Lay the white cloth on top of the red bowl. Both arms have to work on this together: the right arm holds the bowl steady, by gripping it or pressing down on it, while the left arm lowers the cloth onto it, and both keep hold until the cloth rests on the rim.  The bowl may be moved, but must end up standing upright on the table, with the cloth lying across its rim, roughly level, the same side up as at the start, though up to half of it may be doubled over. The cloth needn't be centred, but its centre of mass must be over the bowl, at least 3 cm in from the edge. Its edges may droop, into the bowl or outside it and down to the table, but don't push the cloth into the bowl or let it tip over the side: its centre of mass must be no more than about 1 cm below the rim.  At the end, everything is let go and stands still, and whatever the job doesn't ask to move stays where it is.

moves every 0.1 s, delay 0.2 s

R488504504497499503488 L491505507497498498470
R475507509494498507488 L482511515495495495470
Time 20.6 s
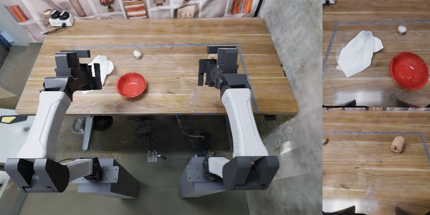C562 R553660362498566575600501502074 L429661359499569572600501501073

R463512513490497510495 L474518522491493493482
R457521513485498512506 L473528525488493491500
R459527508482498512500 L479530522487494491500
R458529503481498513500 L481530520487494490500
R457529502480498513500 L480528519487493489500
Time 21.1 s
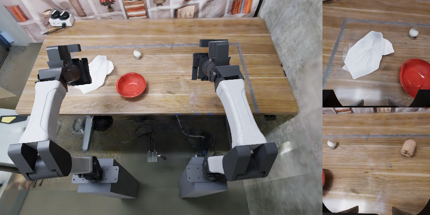C562 R543658368490567574600508505061 L419664366495573569599497510044

R457529501480498513500 L479530517486492488500
R455530502479498514500 L479535514484491488500
R455531500479498514500 L481538512483491488500
R457530499479497514500 L483538510483491488500
R456530499479497514500 L483539509482490488500
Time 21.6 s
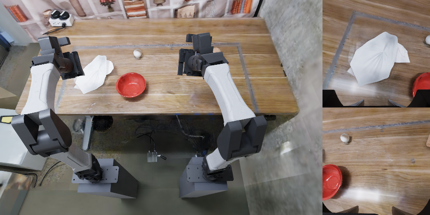C562 R529663373480574564598521507061 L408669377494577563597490521043

R456530499478497514500 L482540507482489488500
R457530499479497513500 L483540506482489488500
R456532497478497513500 L485542504482488488500
R456533496478497513500 L486543503481488488500
R458532496478497513500 L488542501482488489500
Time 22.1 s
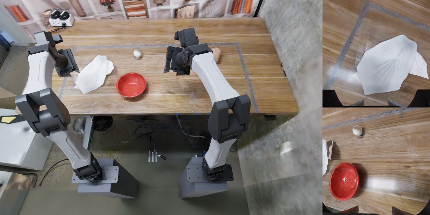C562 R512670379464579550592538506061 L396679387494585552592485536043

R458533497478496513500 L489543499481488489500
R459534496478496513500 L489544496481487490500
R463532495479497511500 L491541494482488491500
R466532492479497510500 L493540490482489492500
R471530491481497509500 L495537487483490493500
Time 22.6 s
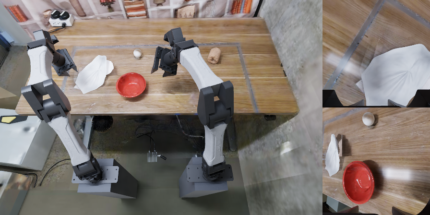C562 R496678384450579536585552504061 L389688395495590543585481549043

R475528491482498508500 L496535487484491494500
R480526490483498507500 L497533486485492495500
R483525491485498506500 L498529484486493496500
R485523489486498505500 L500525483487495496500
R487522489486498503500 L501522483489496497500
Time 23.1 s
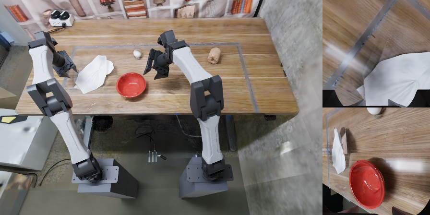C562 R487684385441577525580561500061 L386694397496593536580481557043

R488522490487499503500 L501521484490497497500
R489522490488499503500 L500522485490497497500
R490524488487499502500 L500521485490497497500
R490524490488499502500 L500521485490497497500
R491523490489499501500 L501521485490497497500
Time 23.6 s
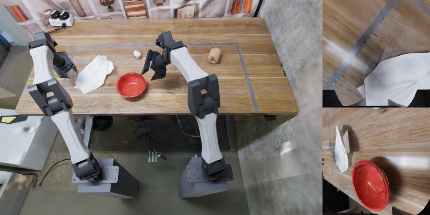C562 R483686386438575521577564498061 L386695397497594534579481558043

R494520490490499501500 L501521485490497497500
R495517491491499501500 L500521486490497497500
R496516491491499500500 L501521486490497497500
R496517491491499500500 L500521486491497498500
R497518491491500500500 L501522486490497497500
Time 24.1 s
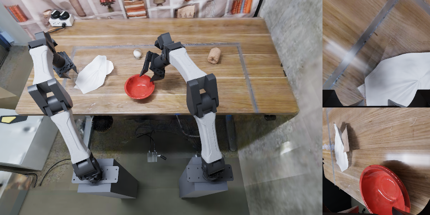C562 R482688385436575518576565496061 L386695396497594534579482559043

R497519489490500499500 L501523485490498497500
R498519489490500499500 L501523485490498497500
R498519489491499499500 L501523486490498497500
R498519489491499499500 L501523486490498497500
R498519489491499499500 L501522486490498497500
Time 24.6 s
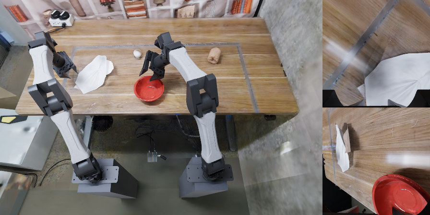C562 R482687386436575519575566497061 L386695396497594534579481559043

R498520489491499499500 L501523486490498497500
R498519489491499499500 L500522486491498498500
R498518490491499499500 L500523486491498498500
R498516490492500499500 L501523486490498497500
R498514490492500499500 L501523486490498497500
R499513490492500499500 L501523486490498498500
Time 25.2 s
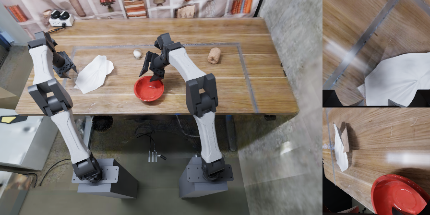C562 R482688386436575517575565496061 L386695396497594534579482559043

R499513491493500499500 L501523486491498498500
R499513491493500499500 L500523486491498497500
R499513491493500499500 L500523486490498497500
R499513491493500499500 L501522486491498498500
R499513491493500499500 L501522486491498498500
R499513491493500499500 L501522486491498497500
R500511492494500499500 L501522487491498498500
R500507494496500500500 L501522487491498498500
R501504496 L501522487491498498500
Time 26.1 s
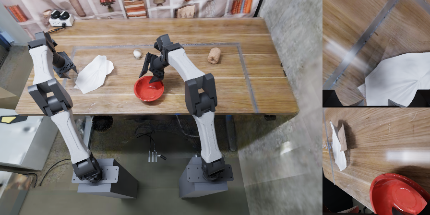C562 R481690384436576515576565494061 L386695396497594534579482559043

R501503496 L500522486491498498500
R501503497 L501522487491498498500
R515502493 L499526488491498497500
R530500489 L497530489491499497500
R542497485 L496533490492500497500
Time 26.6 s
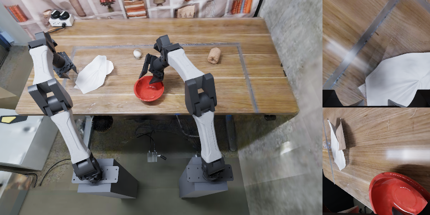C562 R481691384436576514576565493061 L386695396496594533579482559043

R550484488 L495534491492500498500
R543471494507499501500 L496530493494500498500
R540466494509498502500 L497531495495501498500
R539469490508497502500 L498533497495501499500
R531478487505497501500 L498530497495501499500
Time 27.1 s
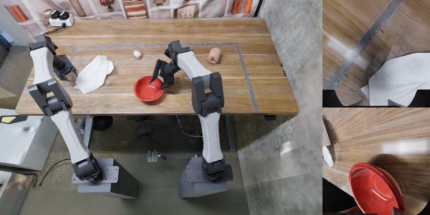C562 R493696379438578508577562485061 L385699395497595530578483561043

R524491489504498501500 L498531498496501499500
R517502492504498500500 L498533498496501499500
R507508494504497500500 L499535498496501499500
R501508502507498501500 L499536498496501499500
R498507508509499501500 L499535498497501499500
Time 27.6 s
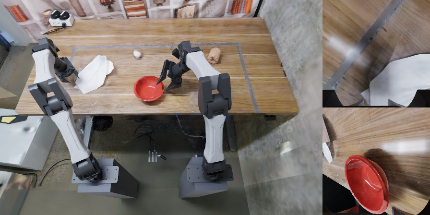C562 R503694376437577508576563487061 L385704395498596529578483561043

R496509510509499501500 L499534498497501499500
R497506510508499501500 L499530498497501499500
R495506510508499501500 L498523499
R495508508507499501500 L499521498497501500500
R495511506505500501500 L499521496496501499500
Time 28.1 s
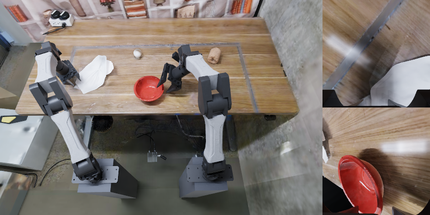C562 R503698376437577509576564488061 L384709395498596529578484561043

R496511506504500501500 L500521495496501499500
R496511507504500500500 L500521495496501499500
R496512507504500500500 L500519495496501499500
R496511505 L500519495496501499500
R498510504 L500520495496501499500
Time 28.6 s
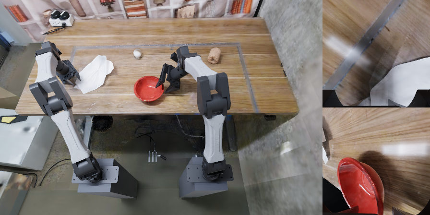C562 R501701376436576510576564491061 L384710396498596529578483561043

R500508504 L500520495496501499500
R501506505 L500519495496501499500
R501506504 L500519495496501499500
R501506504 L500520495496501499500
R501506504 L500520495496501499500
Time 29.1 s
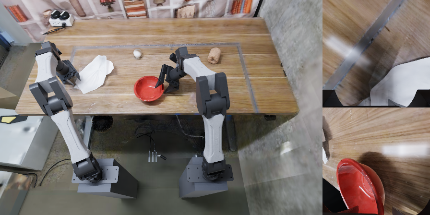C562 R500702376436576510576565491061 L384710396498596529578483561043

R501506504 L500519495496501499500
R501506504 L500519495496501499500
R501506504 L500519495496501499500
R501506503 L500519495496501499500
R501504502 L500519495496501499500
R501503502 L500518495496501499500
R501502502 L500513496
R501502502 L500511496
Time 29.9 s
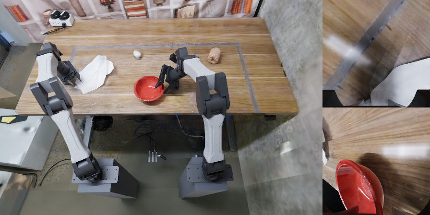C562 R500703377436576511576565492061 L384711396498596528578484561043

R501502501 L500511496
R501502501 L500511496
R501502501 L500511496
R501502501 L500511496
R501503501 L500511496
R501502501 L500511496
R501502501 L500511496
R501501501 L500511496
L500511496
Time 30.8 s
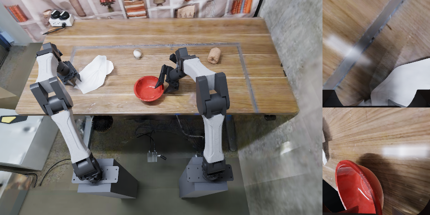C562 R500703377436576512575565492061 L384712396498596528578484561043

L500511496
L500511496
R501501501500501499460 L500511496498501499460
R501501501500501499460 L500511496498501499460
R501501501500500500460 L500510496498501499471
R501501501500500500474 L502510496497501499491
R501500500500500500491 L503509496497501499493
R500498500500500500491 L503509496497501499493
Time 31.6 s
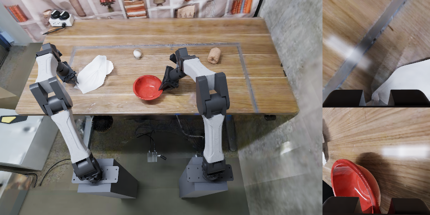C562 R500704377436576512576565492010 L383712396498596528578484561007

R500498500500500500491 L503509496497501499493
R498498500 L504500496498500499493
R495498500 L506491496498499498493
R487498499 L510477494498496497493
R479498498 L515463493498493496493
R469498497 L521453491498488495493
R464497496 L526447490499484495493
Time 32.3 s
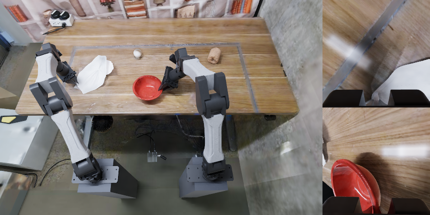C562 R499704377437576512576564491010 L384711395498596528577484562007

R472498498 L525453491499486495493
R470497500 L531447491500485495493
R467497502 L533439492502482496493
R472497503 L528441494503484497493
R465497503 L528442493504483497493
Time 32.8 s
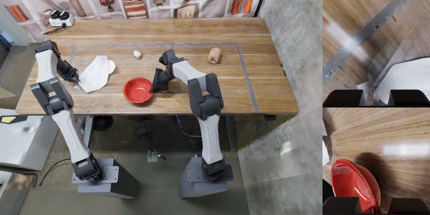C562 R487704374437577510576564492010 L390705393501598522566483573007

R461497503 L529448491503482497493
R466497505 L526457490501483497493
R462497504 L529461489500482496493
R460496503 L531463489500480495493
R466496505 L527466488500482496493
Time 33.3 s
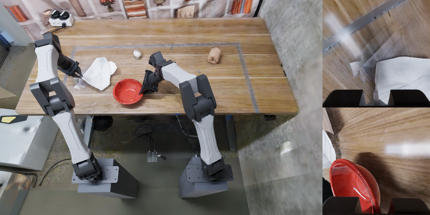C562 R473704372436577510576564492011 L398694393500597524551479583007

R464496504 L528464488500481496493
R466496503 L528463490501480496493
R472496505 L524466490501482496493
R474496504 L525467489502482496493
R476496504 L528468489502483495493
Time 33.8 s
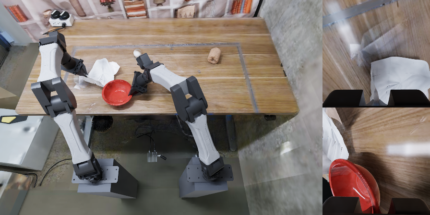C562 R460704370437577510576564492011 L406691392500598521533480592007

R476495504 L531469490502485495493
R481495503 L529469494503489495493
R485495502 L527471494503490495493
R489495502 L523472492503490495493
R491495502 L521472491503490496493
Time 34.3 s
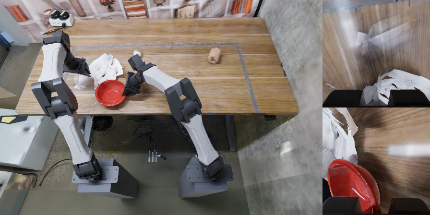C562 R452705370437577511576564492011 L411689391498598520517481597007

R491495502 L521470493503490496493
R490495501 L522470495504491496493
R490495501 L522470494504491496493
R491495499 L519470493504493497493
R493495499 L515471493504495497493
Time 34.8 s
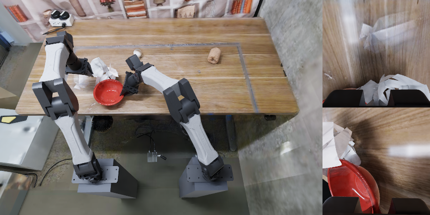C562 R450705370437577513576564492011 L414688390498598519507482598007

R496495499 L511473494504496498493
R497495500 L510474493504497498493
R497495500 L510474493503498498493
R498495500 L510474494504498498493
R498495500 L509473494504498499493
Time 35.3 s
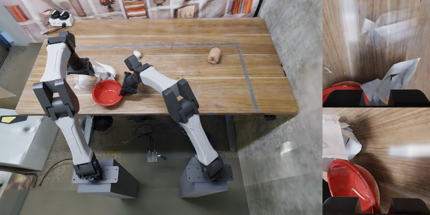C562 R448705370437577513576564492011 L417687390498598518502482598007

R497495500 L510473494504499499493
R497495500 L510473494504499499493
R497495500 L509473494504499499493
R498495500 L509473494504499499493
R497495500 L510473494504499499493
R498495500 L510473494504499499493
R498495500 L509473494504499499493
R499495500 L509473494504499499493
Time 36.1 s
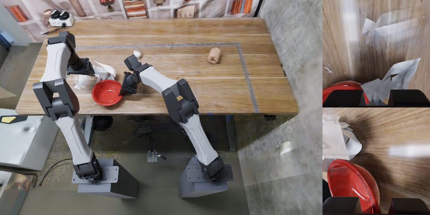C562 R448705370437577513576564492011 L417687390498598518501482598007

R499495500 L510473494504499499493
R499495500 L510473494504499499493
R499495500 L509473494504499499493
R499495500 L509473494504499499493
R499495499 L510473494504499499493
R499495500 L509473494504499499493
R499496500 L509473494504499499493
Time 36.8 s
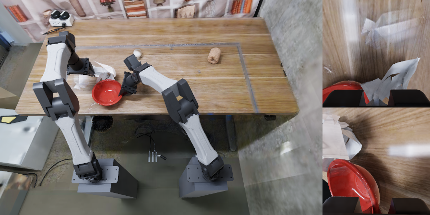C562 R448705370437577512577564491011 L417687390498598518501482598007

R499496500 L510473494504499499493
R499496501 L509473494504499499493
R499496501 L509473494504499499493
R499496501 L509473494504499499493
R499496501 L510473494504499499493
R499496501 L509473494504499499493
R499496501 L509475494504499499493
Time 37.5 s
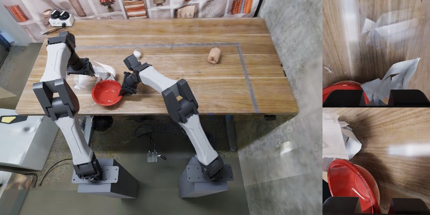C562 R448705370438577512577563491011 L417687390498598518501482598007

R499497500 L508479494503499499493
R499498500 L508481494
R499498500 L508482494
R499498500 L508483494
R499498500 L507483494
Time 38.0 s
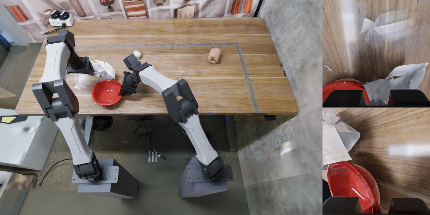C562 R448704370437577512577564491011 L417685390498598520501480598007

L507483494
L507483494
L507482494
L507483494
L506484494
L506487494
L506488494
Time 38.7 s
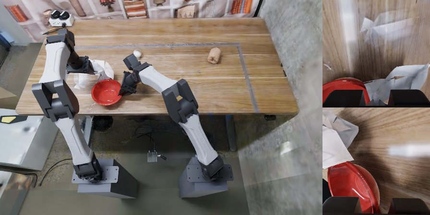C562 R448704370437577512577564492011 L418684390498598521501479598007

L506489494
L506489494
L505489494
L505489494
L505489494
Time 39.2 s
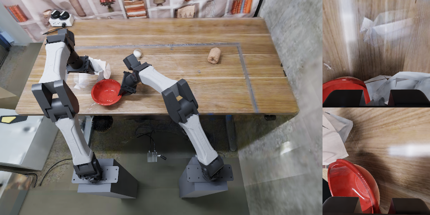C562 R448704370437577512577564492011 L418684390498598521500479598007

L505489494
R505499496500507500490 L505489494
R509499492500515500490 L505490494
R518499490501522500490 L497490490499506500493
R524495491503525500490 L488493486498513501493
R531494499504528499490 L481494484498519504493
R536494507505529499490 L477491485501524506493
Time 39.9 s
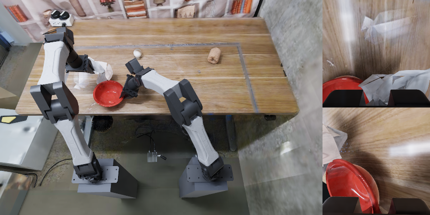C562 R450705366439577517575564480011 L419680388498598522502478598007

R542494514505530499490 L473488488503525509493
R545494518505531499490 L474486490504527511493
R548493524505531499490 L476487492503528512493
R550493530505532499490 L476489493502528514493
R547493532506532499490 L475491495500527515493
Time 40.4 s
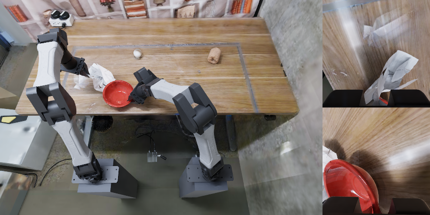C562 R462705363448579533567562459011 L414678382498598521529481594007

R543493530506532499490 L473493495499525517493
R535492525506531499490 L473494497498525518493
R529493522505531499490 L474498498496525518493
R523492517505524499490 L474499498494524519493
R518492512505516499490 L475502500493524519493
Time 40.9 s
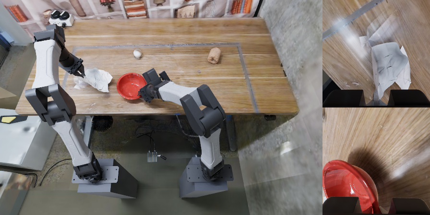C562 R473705371464579549550561439011 L409675379491597522558487580007

R515492507505510499490 L478508501491523520493
R512492504504506500490 L480513502489523520493
R510492503504504500490 L480515504488522521493
R510492502504503499490 L480515506488521522493
R509492502504503499490 L479513507489520523493
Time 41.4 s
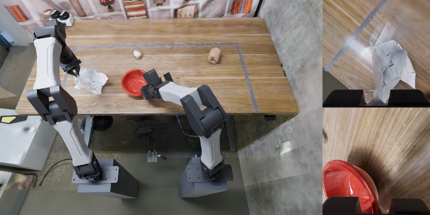C562 R476705375472579555541561433011 L404671378478595522578503562007

R509492502504503499490 L479511508490520524493
R510492502504503499490 L479512510489519524493
R509492502504503499490 L479513512489518525493
R509492502504503499490 L479511515490517526493
R509492502504503499490 L479512516490516526493
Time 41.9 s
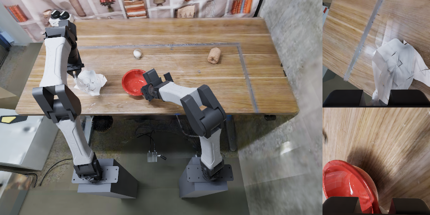C562 R477705375472579555541561433011 L402672376464591518587526542007

R509492501504503500490 L480512517490515526493
R509492501504502500490 L480510518490514526493
R507492502504502500490 L481509519488512526493
R505492503504501500490 L482509519486511525493
R504492503504501500490 L483512519485511526493
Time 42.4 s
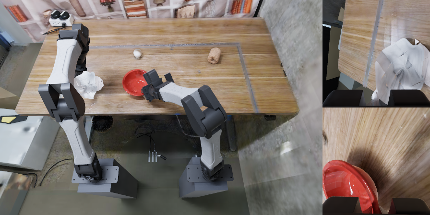C562 R478705374473579555541561432011 L398672377443580517582555517007

R505492503504501500490 L484511520486511526493
R505492503504501500490 L485507519489511527493
R505492503504501500490 L486508519490511528493
R505492503504501500490 L488510516492507521493
R505492503504501500490 L490506516496504515493
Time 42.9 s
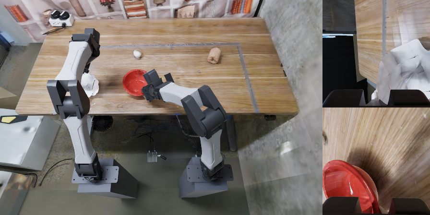C562 R478705374473579556541561432011 L395673379426565514566575495007

R503492502503501500490 L491503516500502509493
R501493503503500501490 L493506514500501507493
R499493504 L494508512500501505493
R499495503 L495509511500500504493
R499495503 L495510511500500504493
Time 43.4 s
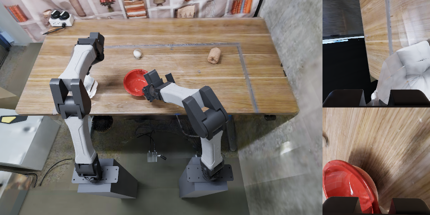C562 R479705374475578557540562433011 L394672381419557515556582488007

R499495503 L495510510499500504493
R499495503 L495510510499500504493
R499495503 L495511510499500504493
R499495503 L495511510499500504493
R499495502 L495511510499500503493
R499496502 L495511510499500503493
R500498501 L496511510499500503493
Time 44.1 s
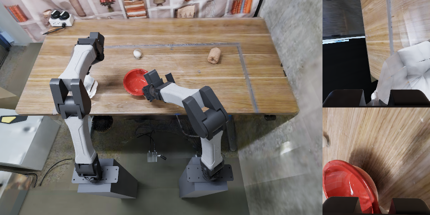C562 R479704375474578557540563433011 L394672381419556515555583489007

L496511511499500503493
L496511510499500503493
L496511510499500503493
L495511510499500503493
L495511510499500503493
L496511511499500503493
L496511510499500503493
L496511510499500503493
L496511510499500503493
L496511510499500503493
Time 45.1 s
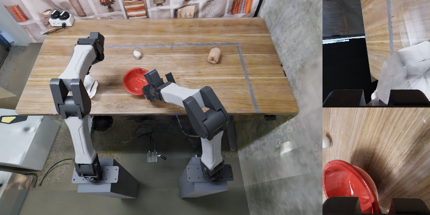C562 R479704375474577558540564434011 L394672381419556515555583489007

L496511510499500503493
L496510510499501503493
L497507509
L497501506
L497499503
L497499502
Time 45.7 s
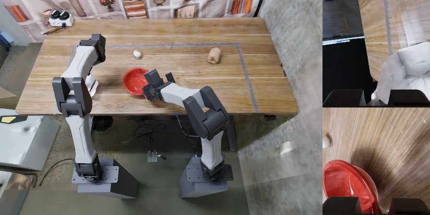C562 R479704375474577558540564434011 L393675383418555514553583486007

L498499502
L498500501
L498499501
L489503501501499497493
L480507501500498493493
L469514501500497486493
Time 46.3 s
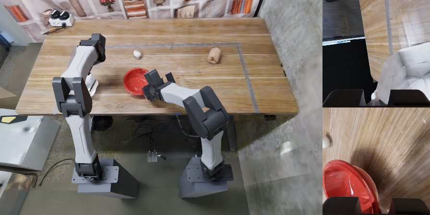C562 R479704375474577558540564434011 L393675383418555515553584487007

L460520500500496479493
L459524502501497475493
L463528504501498472493
L473532506500500471493
L480535506500502470493
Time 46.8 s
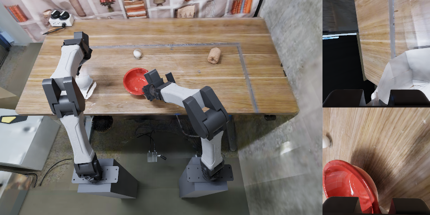C562 R479704375474577558540564434011 L381678382424565510564576491007

L484537501499502469493
L487538496499502469493
L489539496501502469493
L492541495502503469493
L495541496504503469493
